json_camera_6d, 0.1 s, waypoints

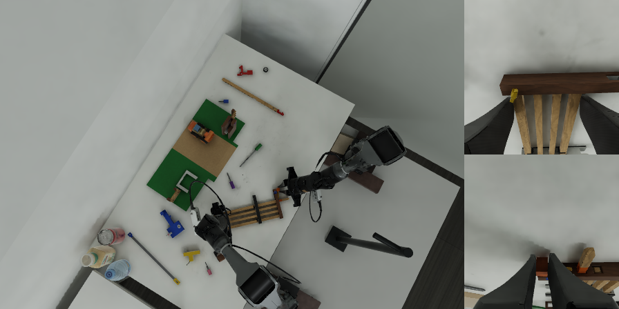R 188 129 1418, -49 21 85, 15 98 -16, 11. L -26 247 1397, 23 9 97, -22 -96 14, 65. Camera 1440, 0 -17 -99
{"right": {"position": [0.188, 0.129, 1.418], "rotation": [0.861, -0.052, 0.507, 0.153, 0.975, -0.159], "gripper": 0.011}, "left": {"position": [-0.026, 0.247, 1.397], "rotation": [-0.946, 0.248, 0.206, -0.222, -0.964, 0.144], "gripper": 0.065}}

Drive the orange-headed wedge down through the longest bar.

{"right": {"position": [0.182, 0.127, 1.418], "rotation": [0.860, -0.012, 0.510, 0.109, 0.981, -0.161], "gripper": 0.000}, "left": {"position": [-0.024, 0.248, 1.399], "rotation": [-0.947, 0.246, 0.207, -0.218, -0.964, 0.152], "gripper": 0.025}}
